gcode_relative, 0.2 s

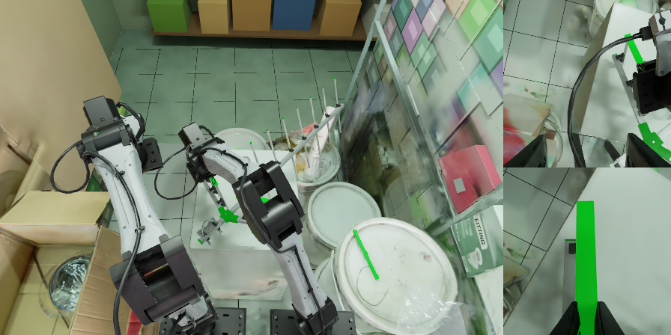R 434 169 1012, 40 14 -91, 52 -85 10, 12. L 325 280 1216, 46 2 -89, 28 -95 12, 49. Camera -85 24 1839, 54 0 -84, 3 -100 1

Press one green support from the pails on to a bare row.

T1 G91 G1 X3.7 Y3.6 Z9.7 A1.1 B-1.8 C0.2 S0.0
T2 G91 G1 X0.0 Y0.0 Z0.0 A0.0 B0.0 C0.0 S49.8
